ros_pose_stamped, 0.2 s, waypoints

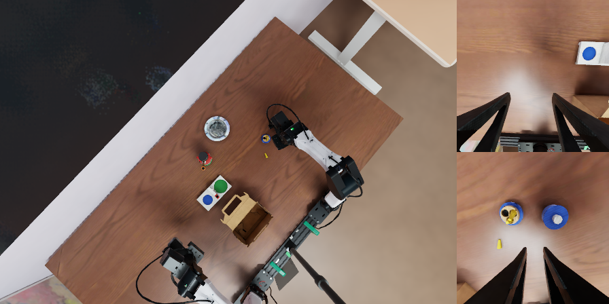R 339 -324 65, 7 -1 -100, -32 -95 -1, 26. L 328 284 183, 25 1 -97, -1 -100 -1, 62. Camera 358 -5 1345, 10 -9 -99, -75 -66 -1
right_pose: {position: {x: 0.3391, y: -0.3240, z: 0.0655}, orientation: {x: -0.986, y: 0.165, z: -0.037, w: 0.001}}
right_gripper: {position: 0.0261}
left_pose: {position: {x: 0.3277, y: 0.2840, z: 0.1830}, orientation: {x: -0.992, y: 0.006, z: -0.125, w: 0.005}}
left_gripper: {position: 0.0616}

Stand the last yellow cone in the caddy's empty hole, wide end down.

right_pose: {position: {x: 0.3573, y: -0.3009, z: 0.0827}, orientation: {x: -0.980, y: 0.200, z: 0.010, w: 0.009}}
right_gripper: {position: 0.0256}
left_pose: {position: {x: 0.3277, y: 0.2840, z: 0.1831}, orientation: {x: -0.992, y: 0.006, z: -0.125, w: 0.005}}
left_gripper: {position: 0.0607}
